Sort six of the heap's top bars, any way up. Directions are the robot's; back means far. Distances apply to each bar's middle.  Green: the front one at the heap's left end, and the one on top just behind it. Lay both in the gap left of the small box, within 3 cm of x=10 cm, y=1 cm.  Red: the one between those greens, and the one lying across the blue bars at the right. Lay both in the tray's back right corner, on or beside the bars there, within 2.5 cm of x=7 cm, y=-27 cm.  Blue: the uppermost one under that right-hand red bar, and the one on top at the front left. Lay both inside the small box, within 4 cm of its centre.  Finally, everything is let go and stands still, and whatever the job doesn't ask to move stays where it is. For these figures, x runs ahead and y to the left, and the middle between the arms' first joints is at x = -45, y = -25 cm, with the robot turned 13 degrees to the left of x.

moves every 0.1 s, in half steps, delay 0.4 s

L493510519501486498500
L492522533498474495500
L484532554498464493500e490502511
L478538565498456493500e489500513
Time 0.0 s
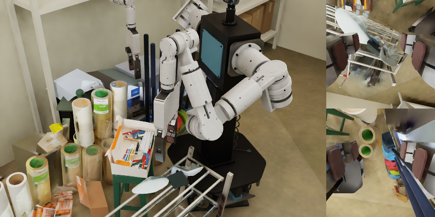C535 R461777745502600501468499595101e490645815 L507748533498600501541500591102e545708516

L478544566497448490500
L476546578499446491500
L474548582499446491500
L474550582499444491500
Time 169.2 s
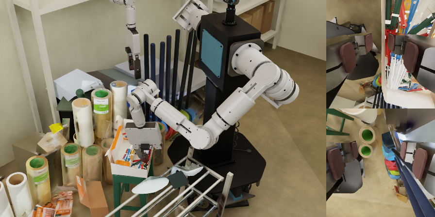C535 R461777745502600501468499595101e490645815 L490829607516596523402512518044e543745547

L501502496500500500506
L499504496
hold
hold
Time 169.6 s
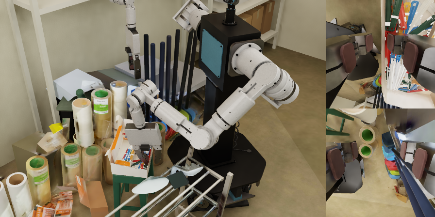C535 R461777745502600501468499595101e490645815 L490830607516596523402512518046e543745547

L501500498
L499500496
L499500496
L499500496
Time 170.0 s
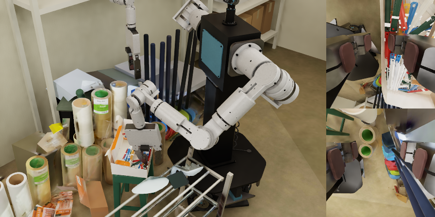C535 R461777745502600501468499595101e490645815 L489830606516596523402512518049e543745547

L499502496
L499500496
L500500500
L500500500
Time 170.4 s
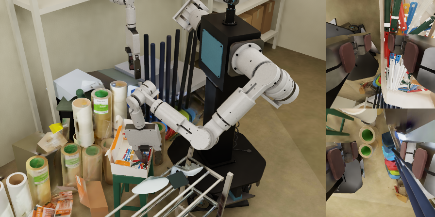C535 R461777745502600501468499595101e490645815 L489830606516596524402511518049e543745547

hold
hold
L499484496
L499470491
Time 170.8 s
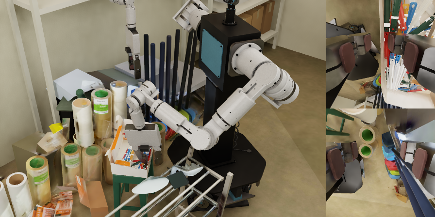C535 R461777745502600501468499595101e490645815 L489830606516596524402511519049e544745546

L497464486
L494464483
L493466478
L494468476
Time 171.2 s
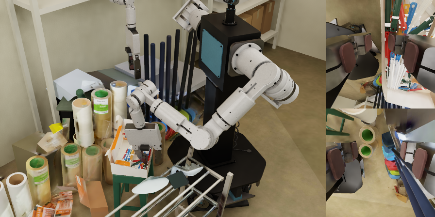C535 R461777745502600501468499595101e490645815 L489828606516596524402511519049e543745546

L493472474
L492476469
L498486471
L499492491
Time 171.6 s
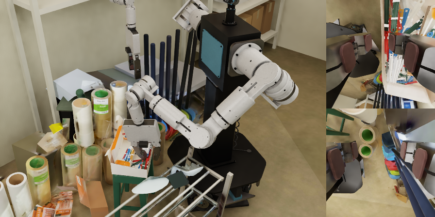C535 R461777745502600501468499595101e490645815 L488820603516596525402511519049e542741544

L505498487
hold
hold
hold
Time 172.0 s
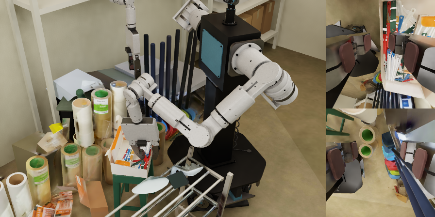C535 R461777745502600501468499595101e490645815 L486816599515596525402511519050e541738542

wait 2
L505494487
L508488473
L507488464
L507490464
L508492467
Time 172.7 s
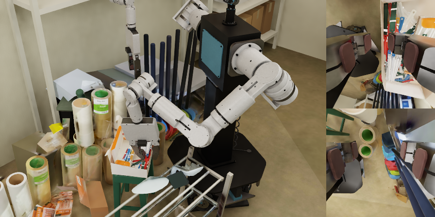C535 R461777745502600501468499595101e490645815 L487815598515596524402511518049e541738542

L509494465
L504498465
L500500466
L499500480
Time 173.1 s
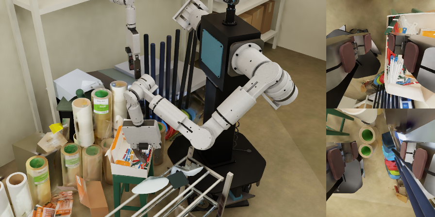C535 R461777745502600501468499595101e490645815 L489814590516596523402512517049e543738538

L498500493
L500494500
L501488503
L499486504
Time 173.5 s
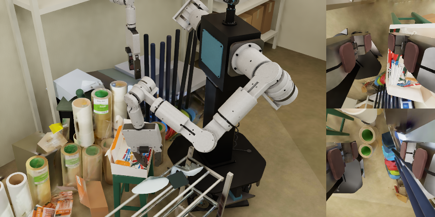C535 R461777745502600501468499595101e490645815 L490814584516596523402512518049e544737534

L497484503
L482496496498492518500
L469508491495484537500
L476516489496486535500
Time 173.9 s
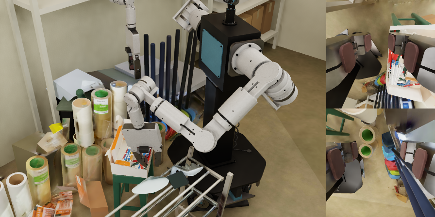C535 R461777745502600501468499595101e490645815 L490812583516596523402512517049e545737533

L482514491497488526500
L493508495497494514500
L503504499
hold
